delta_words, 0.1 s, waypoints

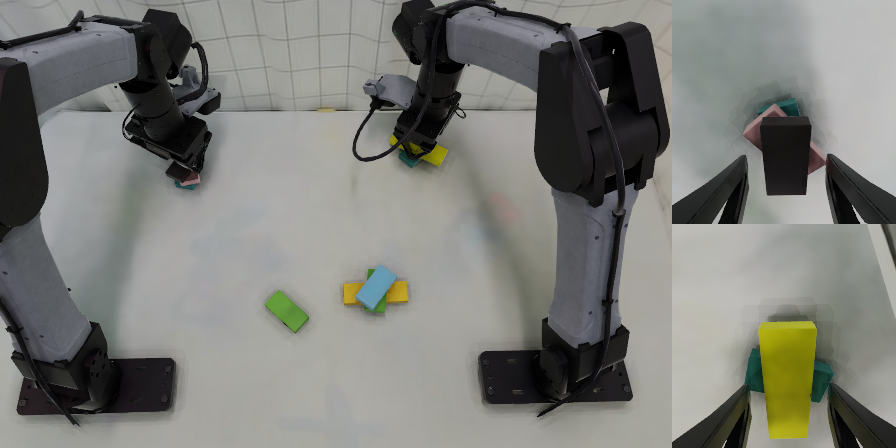R 151 682 476, 0 100 -1, 50 1 86, 55. L -239 669 430, 0 100 0, 90 0 -44, 56. Camera 716, 1 90 43, 100 -1 0

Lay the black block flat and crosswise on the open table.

R down 4 tipaway 0 close 1 L down 3 away 1 cw 1 close 1
